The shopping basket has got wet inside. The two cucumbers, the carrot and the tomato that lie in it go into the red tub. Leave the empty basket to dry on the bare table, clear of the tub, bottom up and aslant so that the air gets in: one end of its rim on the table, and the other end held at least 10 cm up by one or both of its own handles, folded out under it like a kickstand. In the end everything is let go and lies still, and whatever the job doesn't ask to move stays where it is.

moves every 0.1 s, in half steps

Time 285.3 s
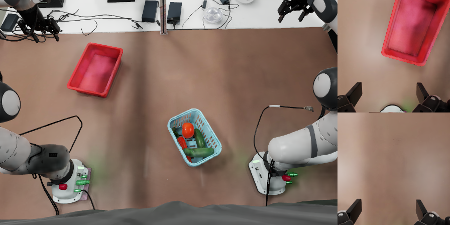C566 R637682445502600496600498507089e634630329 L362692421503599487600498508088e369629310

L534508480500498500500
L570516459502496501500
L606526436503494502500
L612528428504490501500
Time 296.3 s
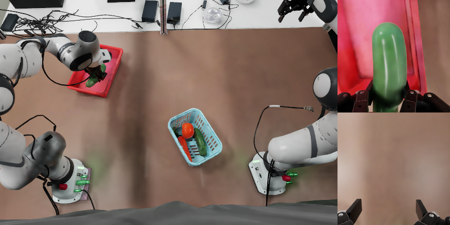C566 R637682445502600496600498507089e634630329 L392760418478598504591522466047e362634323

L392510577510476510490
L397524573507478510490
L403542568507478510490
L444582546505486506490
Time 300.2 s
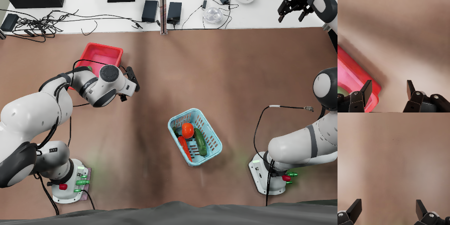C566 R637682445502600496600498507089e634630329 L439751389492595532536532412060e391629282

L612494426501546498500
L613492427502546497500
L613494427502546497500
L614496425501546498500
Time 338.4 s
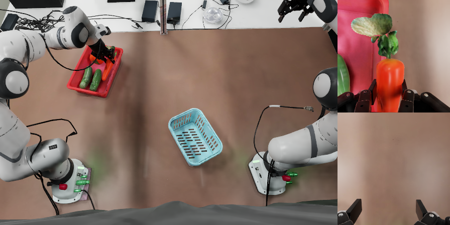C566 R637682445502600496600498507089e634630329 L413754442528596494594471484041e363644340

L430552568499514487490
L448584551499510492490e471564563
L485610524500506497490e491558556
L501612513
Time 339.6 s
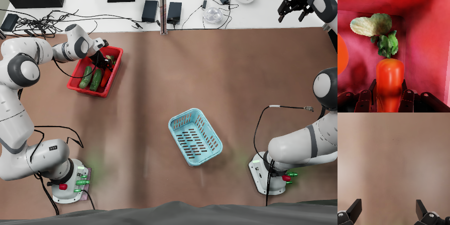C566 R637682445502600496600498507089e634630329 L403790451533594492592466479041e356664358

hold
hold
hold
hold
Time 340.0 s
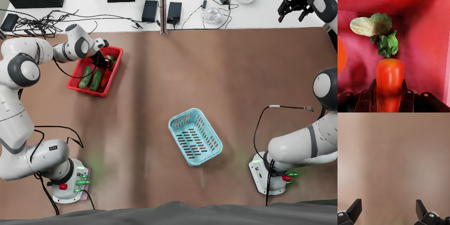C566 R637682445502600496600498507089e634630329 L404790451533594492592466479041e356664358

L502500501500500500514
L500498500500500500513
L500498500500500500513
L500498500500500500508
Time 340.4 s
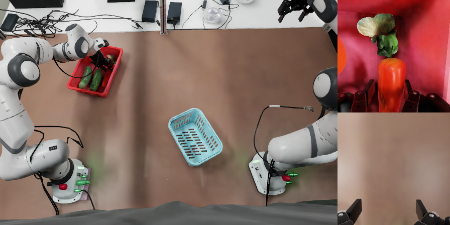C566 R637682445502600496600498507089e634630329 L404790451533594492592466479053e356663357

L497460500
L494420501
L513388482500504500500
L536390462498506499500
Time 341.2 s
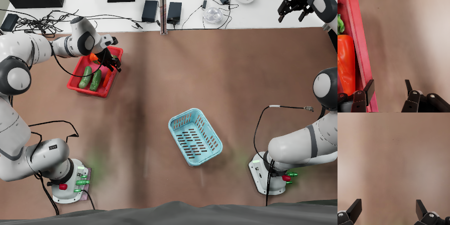C566 R637682445502600496600498507089e634630329 L424765432531594487588466467053e363645342

L589474409500514500500
L592476409500516500500
L595476408501516498500
L595476408501514498500
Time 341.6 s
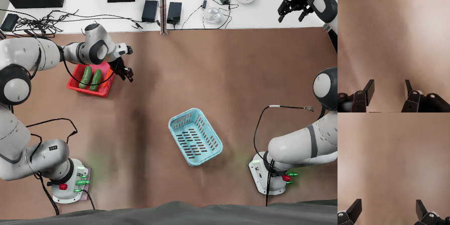C566 R637682445502600496600498507089e634630329 L444759412530594483583466456053e371638333

L592476409501514498500
L593478410500514500500
L593478410500514500500
L592476409500516500500e538486461
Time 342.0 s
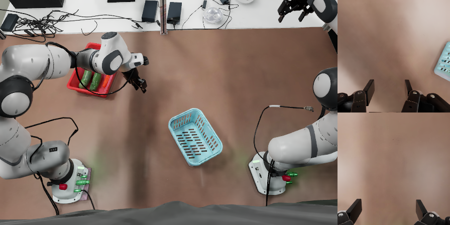C566 R637682445502600496600498507089e634630329 L465754392527594480577466447053e378635326

L592476409500516500500e536488464
L593474410500514500500
L592478411500514500500
L592478411500514500500
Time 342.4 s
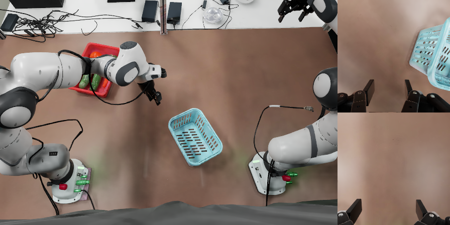C566 R637682445502600496600498507089e634630329 L485749372525594477570466437053e384633321

L593476410500516500500
L595476411498516499500
L593478414498514499500
L594480415500516500500
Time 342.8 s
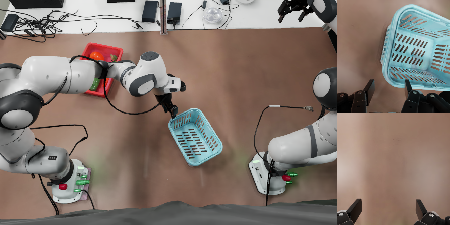C566 R637682445502600496600498507089e634630329 L505744353522594474562466429053e390636322

L595478411500516500500
L598476411499514502500
L595478414499514502500
L595478414500516500500
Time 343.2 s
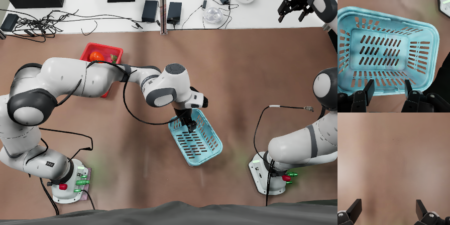C566 R637682445502600496600498507089e634630329 L525739333519594471553466422053e400641327

L592480419500516500500
L586480424502514501500
L563486447500510503500
L542492466499506502500
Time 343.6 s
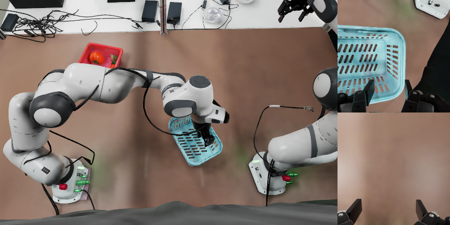C566 R637682445502600496600498507089e634630329 L541735318516594470546466418053e412648328

L516496492
L504500498
hold
hold
L512534474479500487492
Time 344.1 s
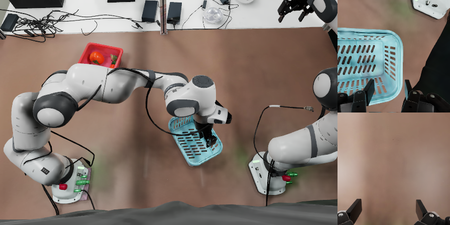C566 R637682445502600496600498507089e634630329 L543735316517593467545463418052e414651330

L527568450458500476492
L530600445455500474494
L530600452464502478500
L522566459483502490500
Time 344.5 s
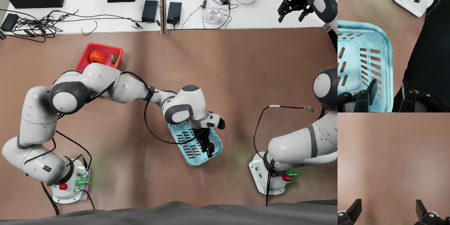C566 R637682445502600496600498507089e634630329 L548755306529577443537436432045e416662341

L513548475
L513516482
L518496476
L517484477
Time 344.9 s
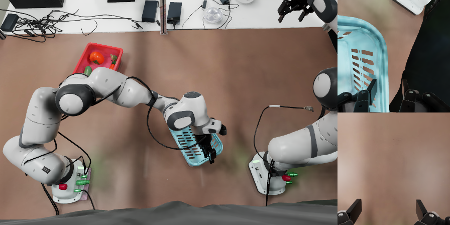C566 R637682445502600496600498507089e634630329 L551757301529577443536436433045e419665341

L511478485
L504468491
L503460490
L500454497
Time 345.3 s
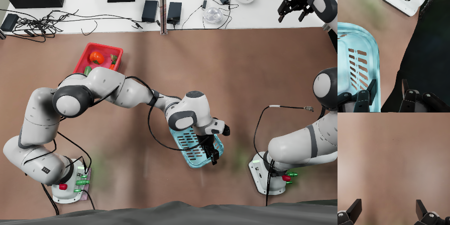C566 R637682445502600496600498507089e634630329 L552751299529577443536436432045e418663339

L498452503
L494456508
L494462508
L493496510522500511500
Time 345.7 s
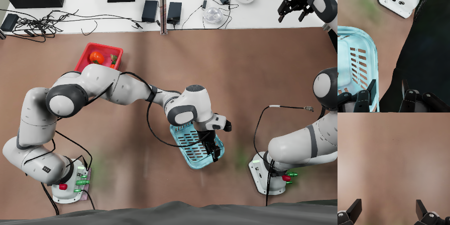C566 R637682445502600496600498507089e634630329 L551743302528579445537438431045e417659336

L489522515544500525500
L495532511559498531500
L498532513559500531500
L496534522547500524500
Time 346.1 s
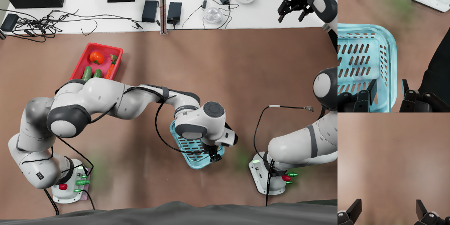C566 R637682445502600496600498507089e634630329 L548749304509598481546478414045e424654321

L501524518533498516500
L493498527520498510500
L483480537516500509500
L478466546512500507500
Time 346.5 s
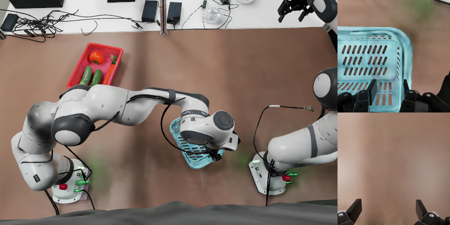C566 R637682445502600496600498507089e634630329 L546748311501600496548496412045e427655317

L476466542511500505500
L474466545505502504500
L471464553
L466468560494500498500
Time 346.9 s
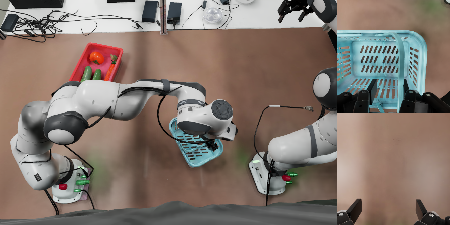C566 R637682445502600496600498507089e634630329 L540740322499600500548500412045e422651318

L462476559489500495500
L465492554486500492500
L471502550486502492500
L480508535488502493500
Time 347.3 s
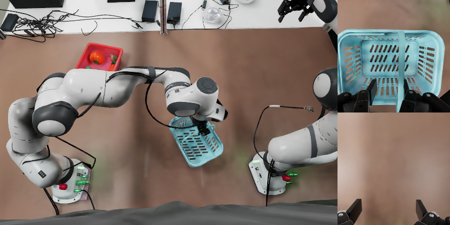C566 R637682445502600496600498507089e634630329 L534738334504600491547490412045e414647322

L484506525489500495500
L493464510494502495500
L500424500498504496500
L510432517498532476500
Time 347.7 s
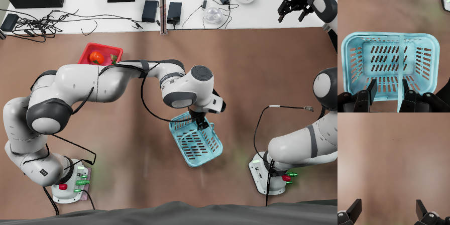C566 R637682445502600496600498507089e634630329 L533729337509599487541485410045e410645323

L514470542492560457500
L510512567486566448500
L512510558487564451500e465512554
L516494522494540468500e484508528
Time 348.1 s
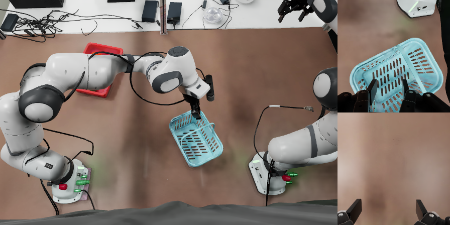C566 R637682445502600496600498507089e634630329 L536728349531591472493473404045e402645332

L515496523493542465500
L518498540492560454500
L517520562485566447500
L519536561486568448500
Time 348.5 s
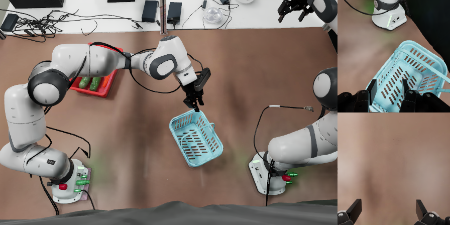C566 R637682445502600496600498507089e634630329 L538731358543575450445478420045e400658347

L530548537491566448500
L531556535493564452500
L522552531493546465500
L518538523494532478500
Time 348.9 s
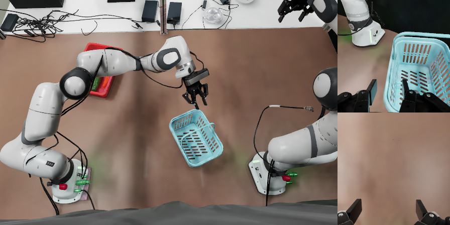C566 R637682445502600496600498507089e634630329 L543743365540558429414497449045e408684359

L510508507500516490500
L503494502
hold
hold
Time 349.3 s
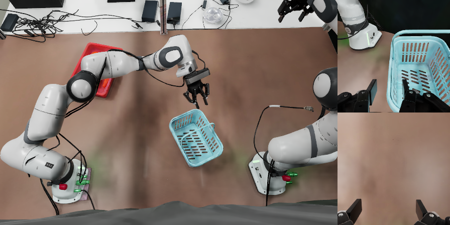C566 R637682445502600496600498507089e634630329 L543743365538558428412499453045e412688358

hold
L504502498
hold
hold
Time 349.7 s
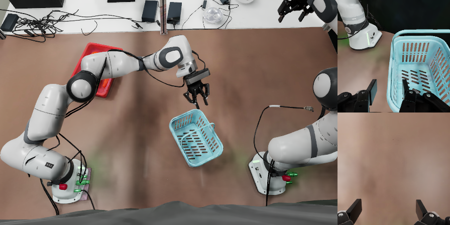C566 R637682445502600496600498507089e634630329 L544743365538558428412499453045e412689358

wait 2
L509524484
L518548469500502500500
L528566456501504498500
L527564460
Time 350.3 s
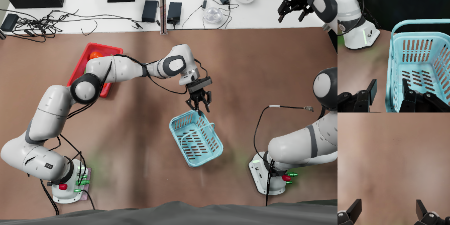C566 R637682445502600496600498507089e634630329 L548753358537557427411499455045e415692358

L517548473502502501500
L509538482
L507530488
L507528488
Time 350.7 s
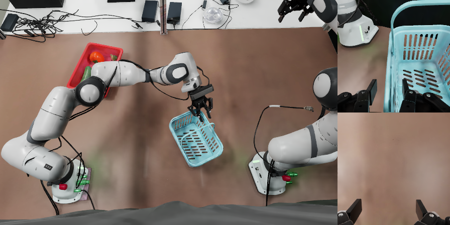C566 R637682445502600496600498507089e634630329 L550761354536558427411499455045e417695357

L503516492
L500504500
L498498503
hold
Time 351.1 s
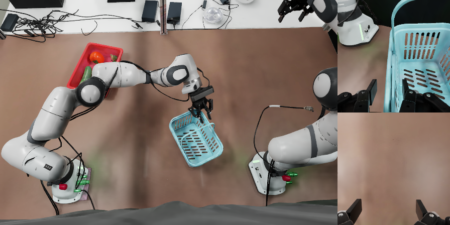C566 R637682445502600496600498507089e634630329 L551762353536558427411499455045e417696356

hold
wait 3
L500498500500500500460
L500498500500500500460
L499500502500500500460
